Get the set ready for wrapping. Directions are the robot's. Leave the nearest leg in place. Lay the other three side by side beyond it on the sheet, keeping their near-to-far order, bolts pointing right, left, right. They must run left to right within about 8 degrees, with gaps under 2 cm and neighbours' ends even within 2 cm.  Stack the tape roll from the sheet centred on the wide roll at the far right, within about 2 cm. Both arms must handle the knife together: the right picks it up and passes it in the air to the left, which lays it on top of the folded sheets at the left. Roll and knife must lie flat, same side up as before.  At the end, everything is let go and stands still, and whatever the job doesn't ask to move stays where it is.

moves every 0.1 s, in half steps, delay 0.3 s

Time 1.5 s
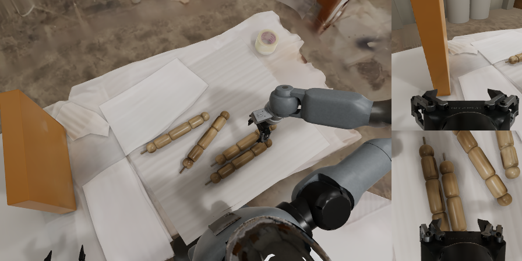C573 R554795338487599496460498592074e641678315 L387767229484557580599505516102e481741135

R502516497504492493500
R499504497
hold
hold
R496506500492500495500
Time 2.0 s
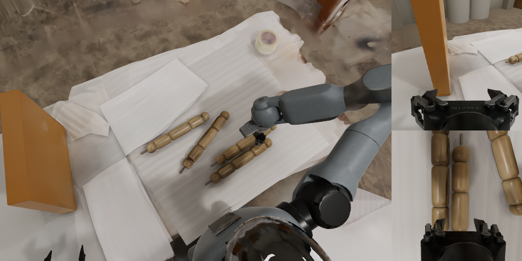C573 R555804336501600501444500583061e623671331 L387767229484557580599505516102e481741135

R492512502485500490500
R480526516472500480495
R475538517461500472495e337504576
R478546526467500474494e344520562
R492548521475500477500
R501540506484500485500
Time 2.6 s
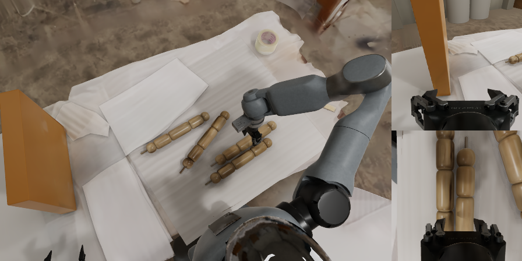C573 R552808334511598483445521581058e611671338 L387767229484557580599505516102e481741135

R501528503493500493500
R503512499
hold
hold
hold
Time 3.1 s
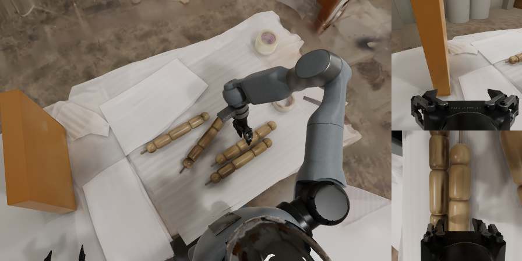C573 R551816336525591466449542575054e587677347 L387767229484557580599505516102e481741135

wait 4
R501504498
R502510497
R504518493
R504522490
R504518490e482500503
R503514495e480496501
R507506504
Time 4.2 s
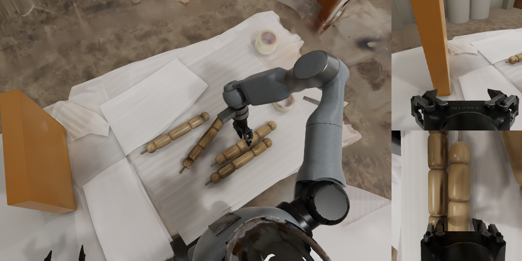C573 R551819335525591466449542575054e586679347 L387767229484557580599505516102e481741135

R504500505
hold
hold
R502500501500500500476
R502500501500500500476
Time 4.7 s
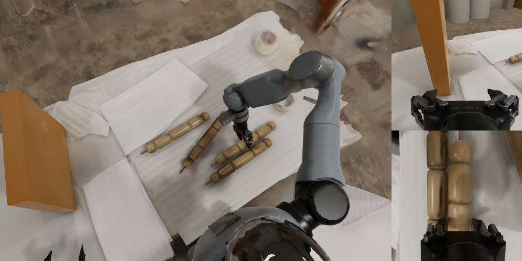C573 R552821334525591465449542575054e584679347 L387767229484557580599505516102e481741135

R502500501501500498483
R502500501501500498483
R501500503500500500483
R501488503503500502490
R499476502508500505490
